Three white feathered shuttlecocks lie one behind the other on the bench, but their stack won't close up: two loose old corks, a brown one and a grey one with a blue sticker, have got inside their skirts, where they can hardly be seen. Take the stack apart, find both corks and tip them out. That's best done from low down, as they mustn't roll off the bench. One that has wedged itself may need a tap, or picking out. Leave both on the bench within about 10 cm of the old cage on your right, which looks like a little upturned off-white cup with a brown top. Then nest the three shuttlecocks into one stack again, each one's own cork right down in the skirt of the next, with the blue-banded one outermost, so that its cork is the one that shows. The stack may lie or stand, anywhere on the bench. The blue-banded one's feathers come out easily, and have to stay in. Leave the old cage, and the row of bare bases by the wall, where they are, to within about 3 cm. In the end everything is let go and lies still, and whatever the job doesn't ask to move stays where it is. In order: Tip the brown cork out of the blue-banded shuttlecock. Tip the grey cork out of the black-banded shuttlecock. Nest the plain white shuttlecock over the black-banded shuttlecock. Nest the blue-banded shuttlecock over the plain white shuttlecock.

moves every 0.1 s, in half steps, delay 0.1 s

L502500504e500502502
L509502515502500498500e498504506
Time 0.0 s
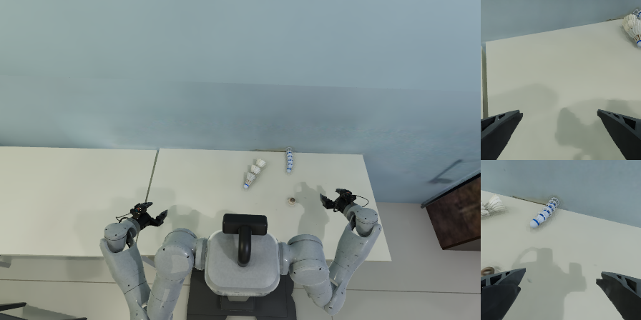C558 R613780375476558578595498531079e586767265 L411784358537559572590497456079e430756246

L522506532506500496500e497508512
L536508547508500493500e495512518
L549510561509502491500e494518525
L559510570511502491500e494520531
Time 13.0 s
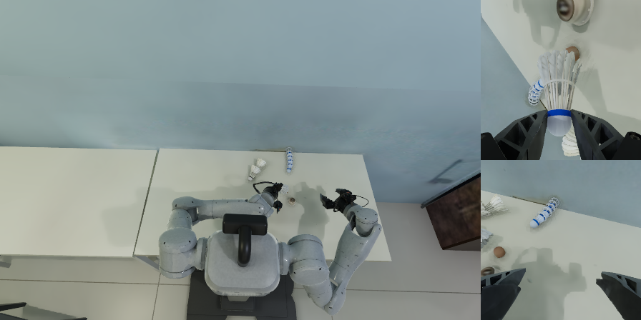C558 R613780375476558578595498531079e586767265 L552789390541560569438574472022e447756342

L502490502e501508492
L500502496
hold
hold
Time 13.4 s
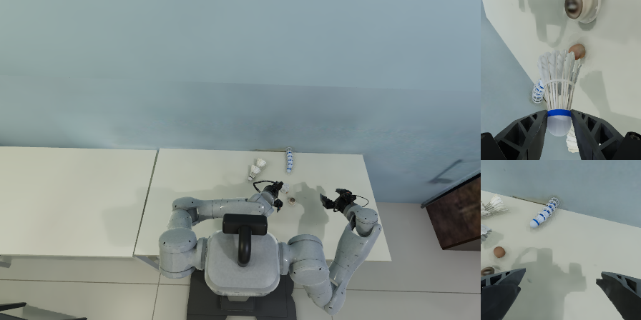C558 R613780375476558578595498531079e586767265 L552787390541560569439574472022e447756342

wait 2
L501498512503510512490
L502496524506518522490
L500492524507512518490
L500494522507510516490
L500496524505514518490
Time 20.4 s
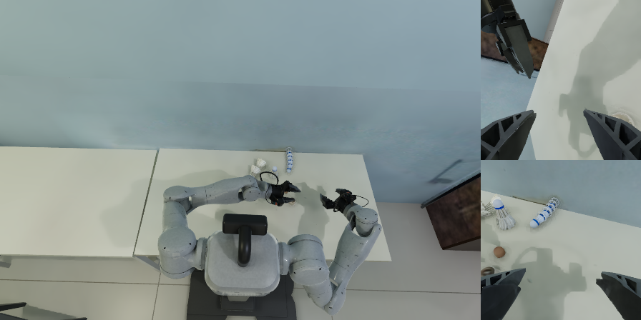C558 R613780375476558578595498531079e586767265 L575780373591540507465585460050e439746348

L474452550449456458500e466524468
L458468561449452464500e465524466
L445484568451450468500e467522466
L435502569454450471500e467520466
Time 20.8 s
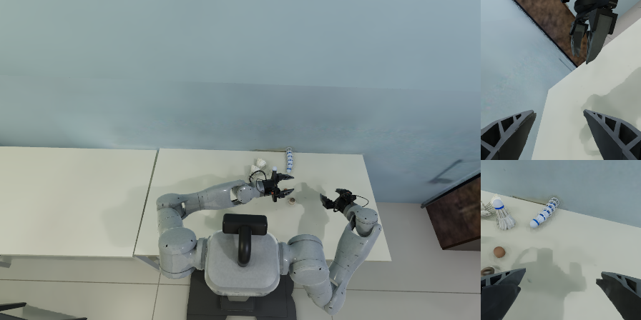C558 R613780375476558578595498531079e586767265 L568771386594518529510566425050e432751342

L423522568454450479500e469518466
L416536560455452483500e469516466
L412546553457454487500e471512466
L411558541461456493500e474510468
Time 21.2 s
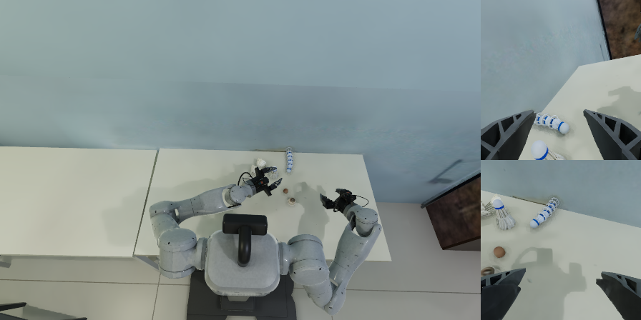C558 R613780375476558578595498531079e586767265 L551776400581520556548534419050e425754335

L412564529464458497500e476508470
L415568514464464499500e478508472
L420564506468468500500e478506474
L428560499472470502500e482504477
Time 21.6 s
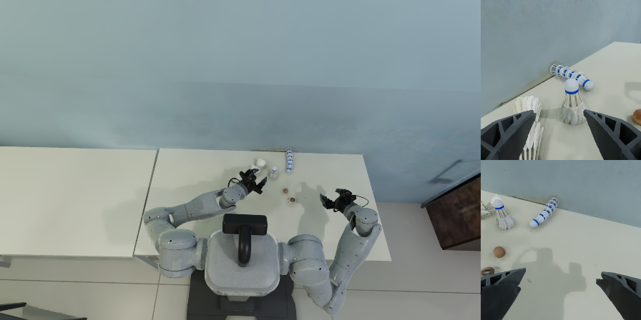C558 R613780375476558578595498531079e586767265 L533790406562536570571511431050e420756329

L437554493474476502500e484504479
L447546490478480504500e487502483
L457536491484484503500e489502487
L473526490490490501500e493502490
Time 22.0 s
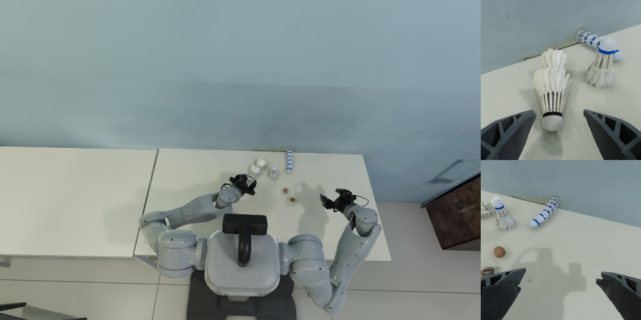C558 R613780375476558578595498531079e586767265 L520801405549549572582502443050e417756325

L483516493494494502500e495500492
L494506496e498500498
L500500498
hold
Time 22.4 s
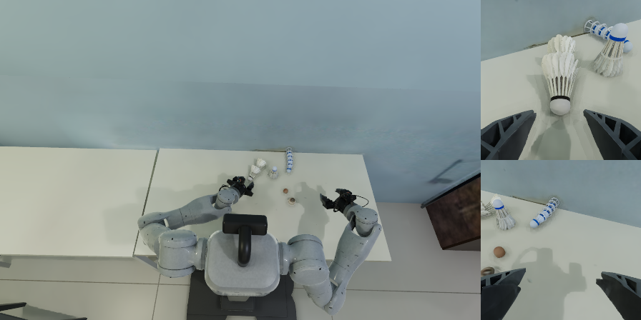C558 R613780375476558578595498531079e586767265 L517804404546553572584501446050e417756324

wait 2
L506506506500500500492
L511512515500500500492
L516514521500500498493
L516514521
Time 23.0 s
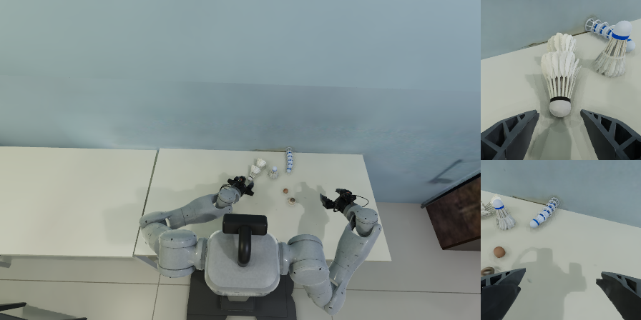C558 R613780375476558578595498531079e586767265 L518805406546553571584500446043e418757325

L514516521
L514516521
L513514519
L509506509500500500492
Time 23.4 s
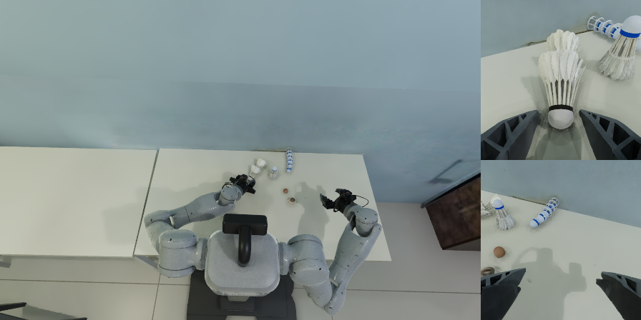C558 R613780375476558578595498531079e586767265 L521808410546553572584500446041e422758327

L504500504500500500492
L502500502500500500484
L502500500500500500484
L502500500500500500484
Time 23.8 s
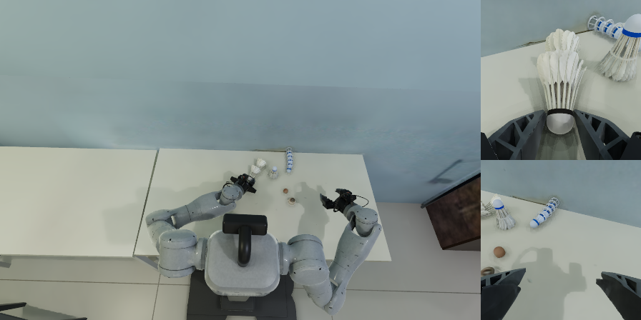C558 R613780375476558578595498531079e586767265 L521809411546553572584500446026e423758328

L502500500500500500486
L500500500500500500492
L500500500500500500492
L500490502487500509492
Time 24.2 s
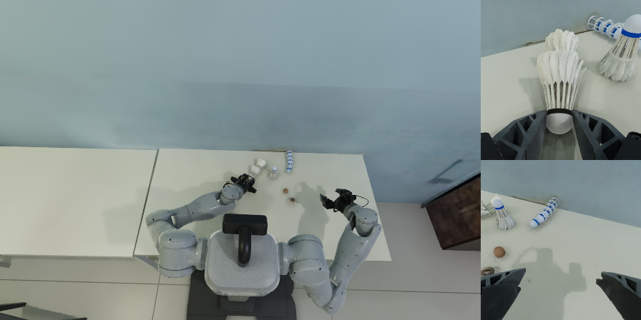C558 R613780375476558578595498531079e586767265 L522809411546553572584500446023e423758328

L502480504473500518490
L505478508485502511490
L505474508485500509490
L498480498473500516490
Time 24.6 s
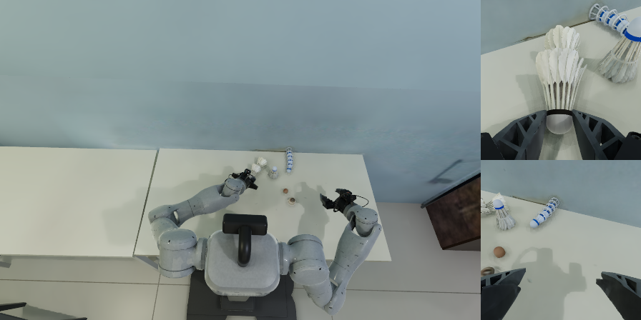C558 R613780375476558578595498531079e586767265 L522807411540567563584500446023e426757332

L498470498485500509490
L489482489494500504490
L486496477494500504490
L491496487e484484507
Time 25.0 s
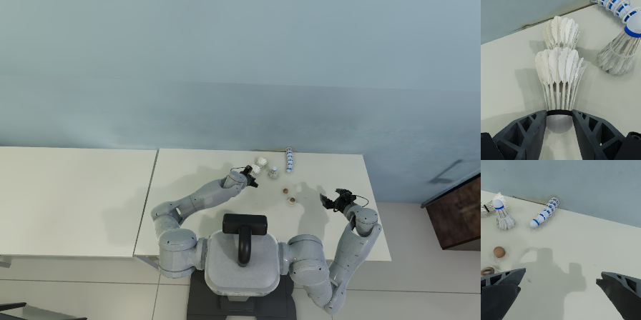C558 R613780375476558578595498531079e586767265 L520803408534577554584500446023e428755335

L491498487e477480508
L487498487504500500490
L489502483
L491504481
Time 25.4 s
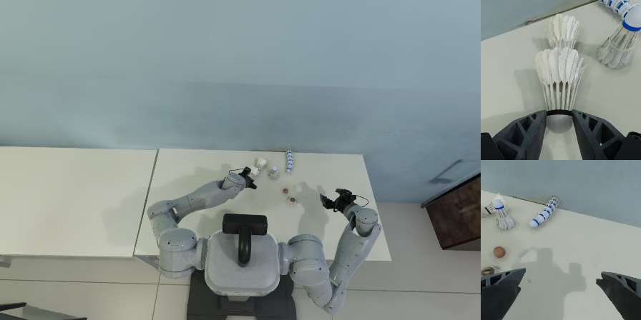C558 R613780375476558578595498531079e586767265 L518803406535576555584500446023e425754335

L491502485
L493500488502500498490
L493502490508500495490e477492492
L495506490512502493490e473492488
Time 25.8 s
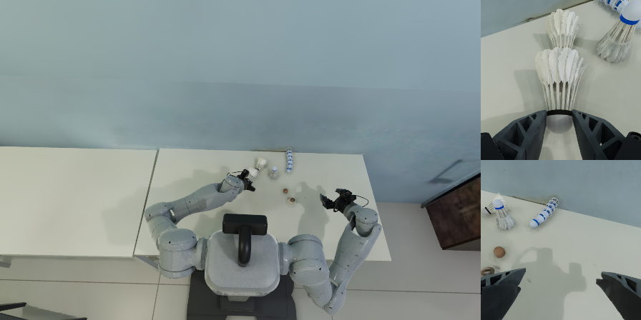C558 R613780375476558578595498531079e586767265 L516803404535575556585500447023e422754333

L495508488512502493490
L495508488510500493490
L497508486508500493490
L497506490508502493490
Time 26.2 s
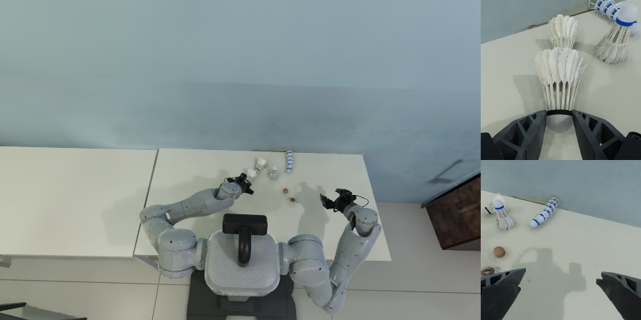C558 R613780375476558578595498531079e586767265 L516804402539568562584501446023e418753330

L497506490510502493490
L495506490513500491490
L497508488515500489490
L497508488513500491490
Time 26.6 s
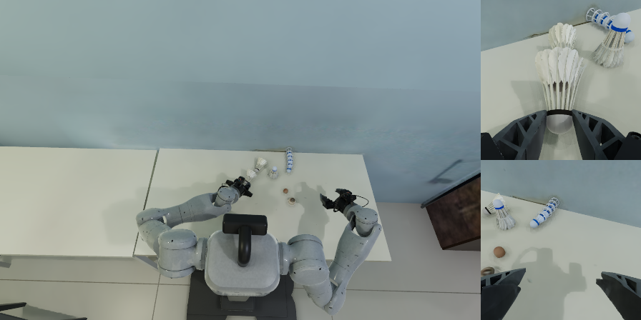C558 R613780375476558578595498531079e586767265 L515804402543558569584500446023e415753327

L497504490519502487490
L497498492527502482490
L493504490527500484490
L497498490529500482490
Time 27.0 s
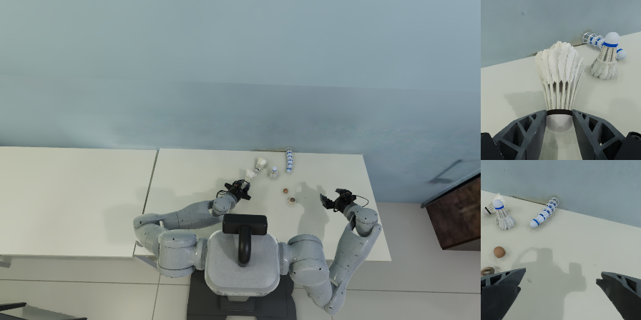C558 R613780375476558578595498531079e586767265 L515802401549540577584500446023e412754322

L495502492515500489490
L495512492
hold
hold
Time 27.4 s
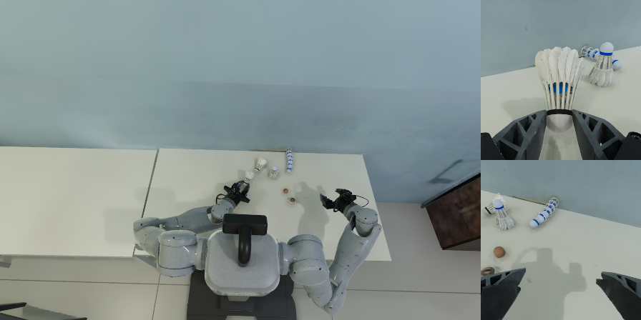C558 R613780375476558578595498531079e586767265 L514802400551529581584500446023e412756319

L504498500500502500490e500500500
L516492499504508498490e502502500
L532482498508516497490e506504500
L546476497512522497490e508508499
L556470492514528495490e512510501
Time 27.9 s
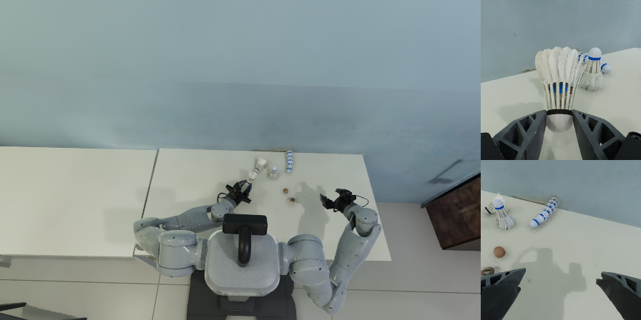C558 R613780375476558578595498531079e586767265 L519800399559525577579502439023e412756319

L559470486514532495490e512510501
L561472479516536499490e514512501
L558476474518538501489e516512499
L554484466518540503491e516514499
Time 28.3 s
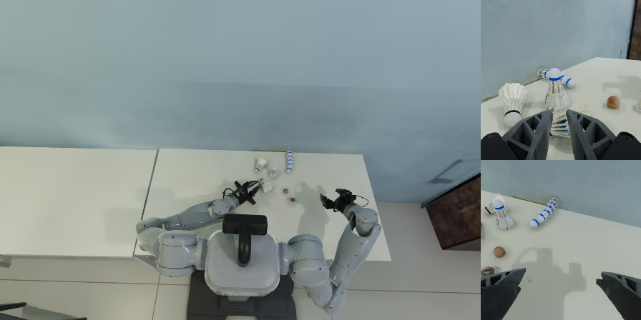C558 R613780375476558578595498531079e586767265 L532794395578516561560508421010e415758319

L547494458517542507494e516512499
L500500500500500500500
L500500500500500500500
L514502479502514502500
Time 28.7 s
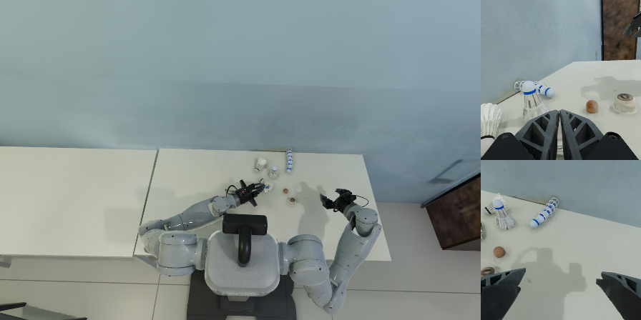C558 R613780375476558578595498531079e586767265 L538793390587514548546515413000e417760318

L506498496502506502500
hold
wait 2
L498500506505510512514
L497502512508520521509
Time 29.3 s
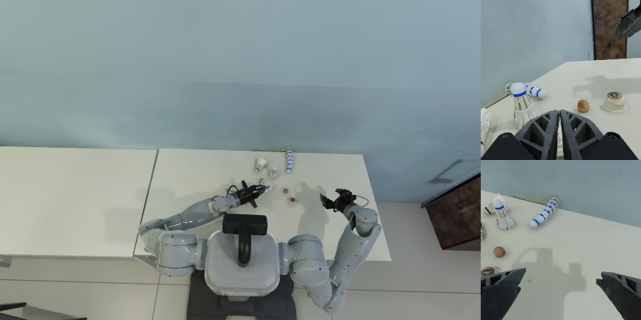C558 R613780375476558578595498531079e586767265 L540793388589516543541517410002e417760320

L492496523508524525513
L492498523508524525507
L492494525510524525513
L492496523508524525509
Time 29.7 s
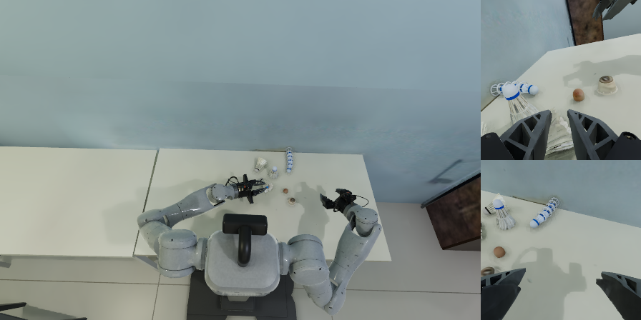C558 R613780375476558578595498531079e586767265 L539793391591530528520527406018e416754328

L494494525508522525513
L496494522510524525510
L495494520510524525514
L494494525508524525509
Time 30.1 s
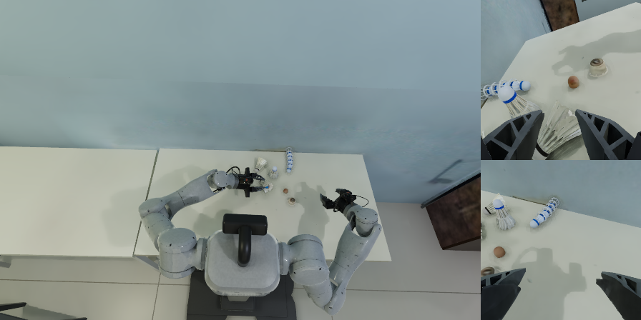C558 R613780375476558578595498531079e586767265 L537793394588546513496534406035e419747337

L496494522508524525509
L496496524510524525505
L496500522508524525500
L494500523508524525500
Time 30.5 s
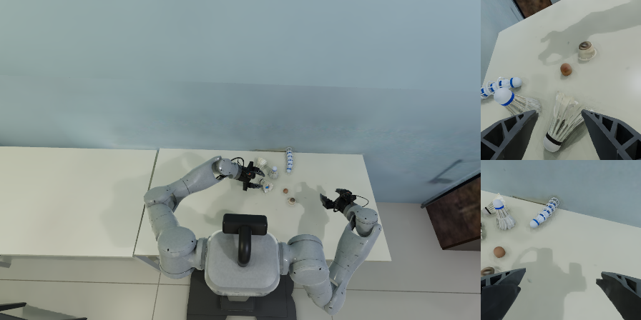C558 R613780375476558578595498531079e586767265 L536793398579562500472536411046e425740346

L494502523510524525500
L496504522508522525500
L497504514505514516500
L497504514505512512500
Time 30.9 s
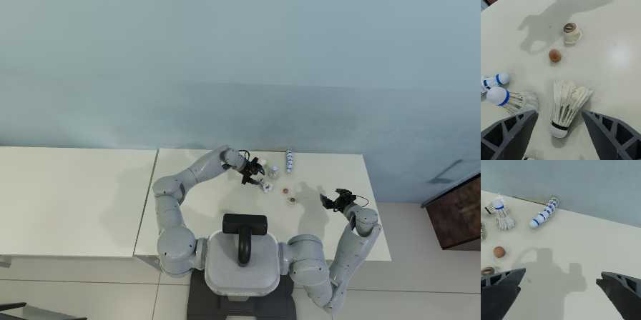C558 R613780375476558578595498531079e586767265 L535794401566575492452533419046e433734353

L495512512505514516500
L499506512505514516500
L499504508503508510500
L497504510503508508500
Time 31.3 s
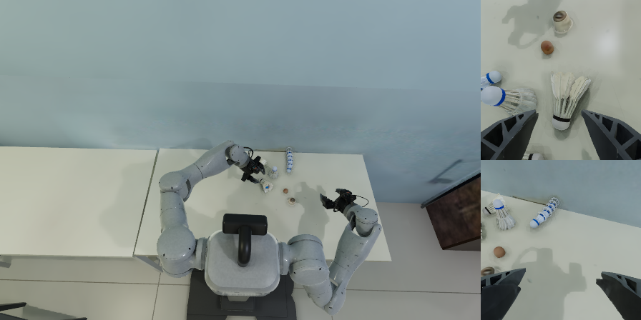C558 R613780375476558578595498531079e586767265 L534795403557581488441530425046e440730357

L497508508503510510500
L499506508503508510500
L498506506503508508500
L499506508503508508500
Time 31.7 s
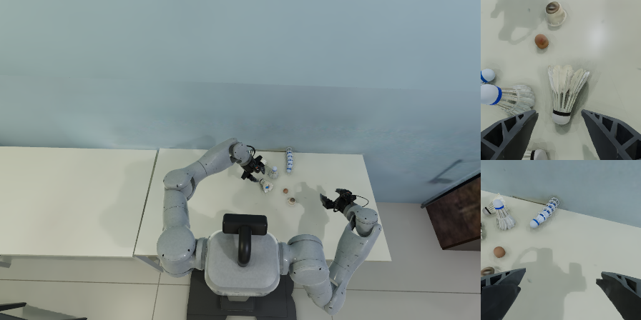C558 R613780375476558578595498531079e586767265 L533796404551585486435528429046e444728358

L498506506503508508500
L498506506503506508500
L498506506503506508500
L498506506503508508500
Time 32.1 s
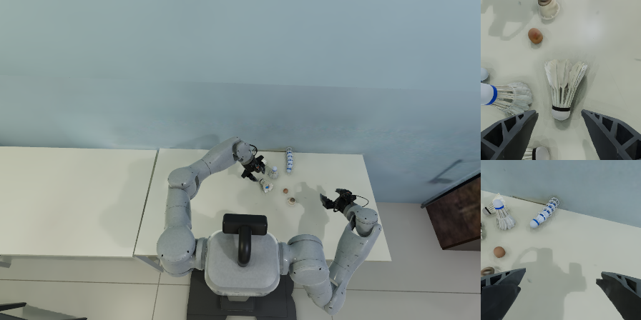C558 R613780375476558578595498531079e586767265 L533798405546588485430525433046e448727359

L498506506503508508500
L498506506502506506500
L498506506502506506500
L496506506503506508500
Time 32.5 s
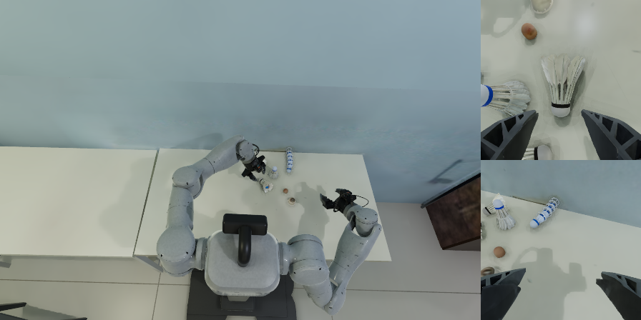C558 R613780375476558578595498531079e586767265 L533799406540590484425522437046e453726360

L498504504502506506500
hold
Le504490504
Le502490502
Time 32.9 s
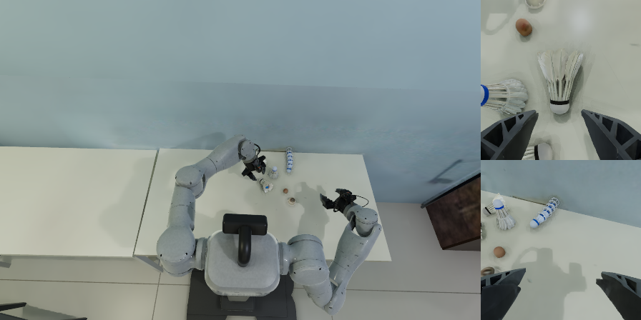C558 R613780375476558578595498531079e586767265 L532800407538591484423521439046e455725360

hold
hold
hold
hold
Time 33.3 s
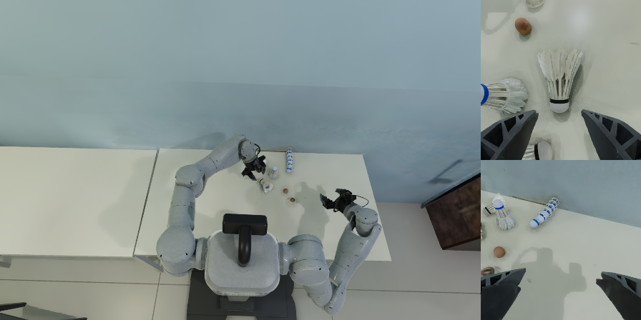C558 R613780375476558578595498531079e586767265 L532800407537591484423521439046e455724360

hold
hold
hold
L506512500500498500493
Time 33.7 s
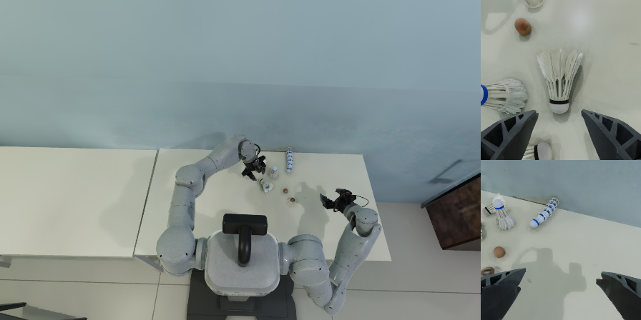C558 R613780375476558578595498531079e586767265 L532800407537591484423521439046e455724360

L510522497500498500493
L510530493
L506526494
L506524494
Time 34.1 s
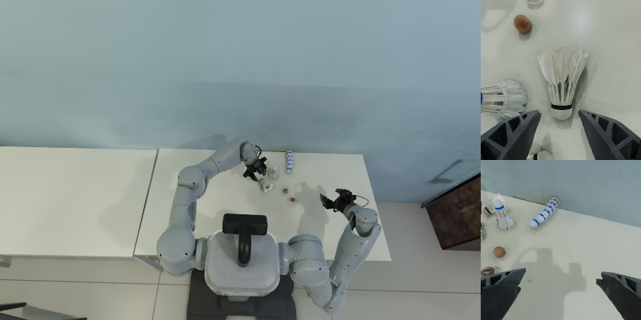C558 R613780375476558578595498531079e586767265 L534803406538591484424521439040e457726360

L508524495
L508524495
L506522496
L502514498
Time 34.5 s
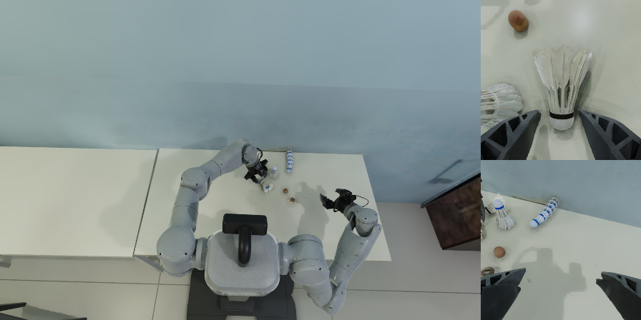C558 R613780375476558578595498531079e586767265 L536808406538591484424521439040e459727359

L500506498500498502492
L498502500500498500492
L498502498500500500484
L496502500500500500484
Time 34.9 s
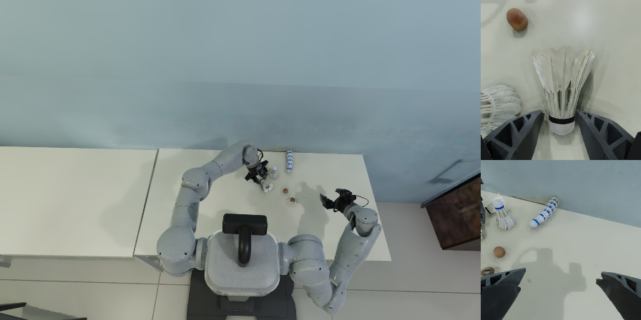C558 R613780375476558578595498531079e586767265 L537809405538591485424521438030e460728359

L498502500500500500484
L498502500500500500486
L498502500500500500492
L498502500500500500492
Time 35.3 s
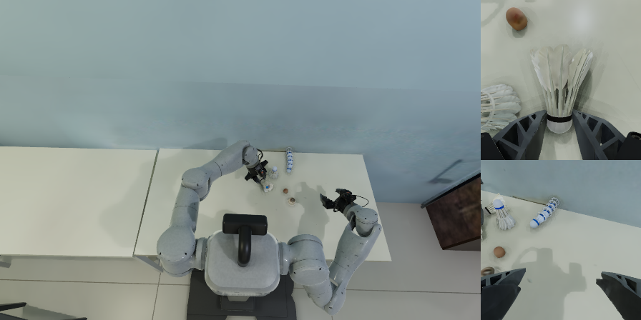C558 R613780375476558578595498531079e586767265 L536809405538591484424521438023e460728359

L504494494491498491492
L507486489485498481490
L509482489489496481490
L511482485493496482490
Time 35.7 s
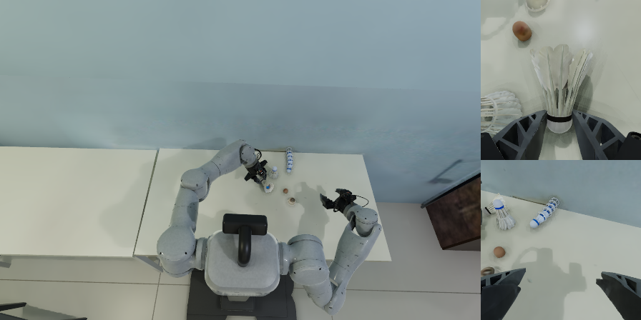C558 R613780375476558578595498531079e586767265 L537807404545587479426523436023e458729359

L518480479493496482490
L518482479493496484490
L511488487495498490490
L504494496
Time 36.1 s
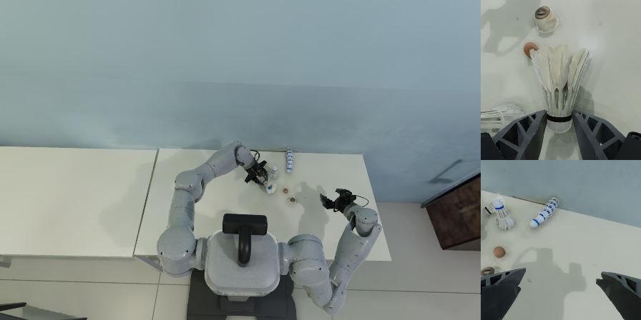C558 R613780375476558578595498531079e586767265 L540804400555580477431528433023e453731358

L504496500
L504496500
L504496500
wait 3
L509500491506498498490
L515500483510496495490
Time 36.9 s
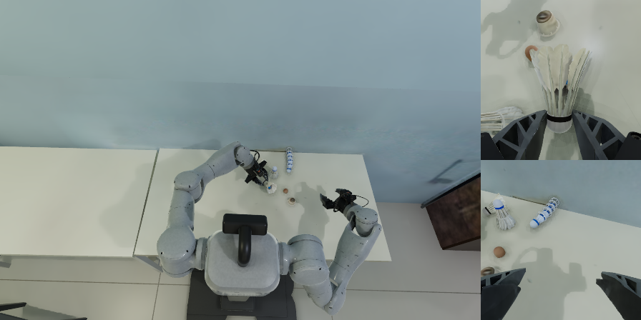C558 R613780375476558578595498531079e586767265 L541803400556579478432529433023e452732358

L514502473510498495490
L514506473508498495490
L514510473508496495490
L512512475510496497490
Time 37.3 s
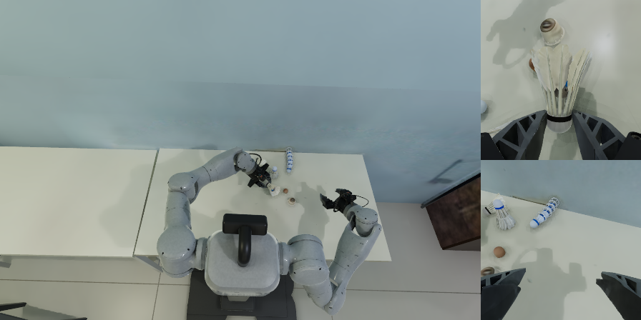C558 R613780375476558578595498531079e586767265 L545803396560578485436537433023e446733357

L507508481
L503512490516498501490
L498518500530492502490
L499510488534496501490
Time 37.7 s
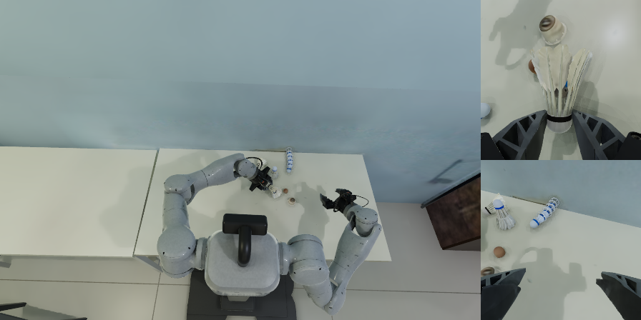C558 R613780375476558578595498531079e586767265 L546805395561579497438545436023e441735355

L501500486534498499490
L503492486534498499490
L501490486534498501490
L503486486534500501490
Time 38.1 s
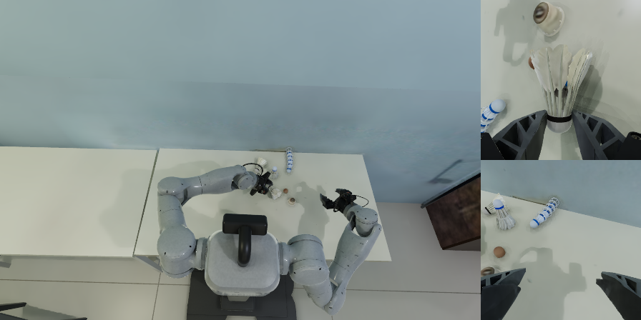C558 R613780375476558578595498531079e586767265 L547804394561577520440561448023e435735353

L503486486534502499490
L505488486534504499490
L503490484534504501490
L505490484534504501490
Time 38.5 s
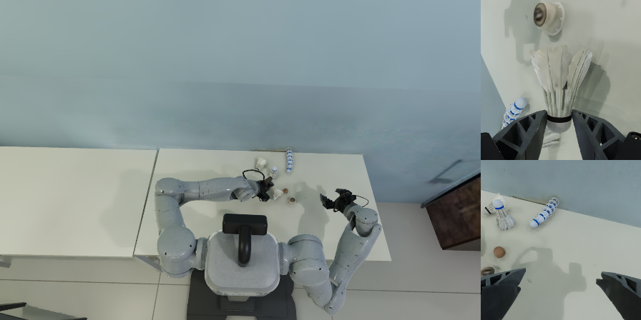C558 R613780375476558578595498531079e586767265 L548800393561569539440573466023e432735352

L505490484534504501490
L505490484534506501490
L509490481534508501490
L509492483534510501490
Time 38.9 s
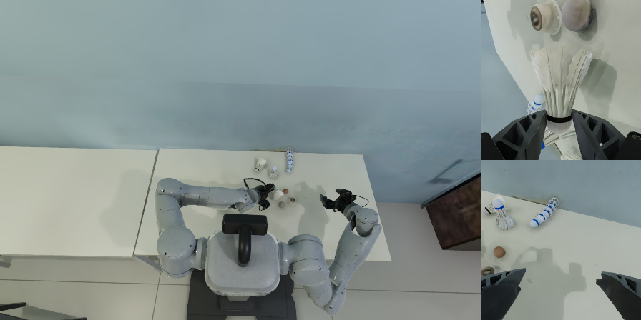C558 R613780375476558578595498531079e586767265 L549798391562556554439578489023e433736352

L509494483532510502490
L507492485532510504490
L509490483534512503490
L509486483534514503490
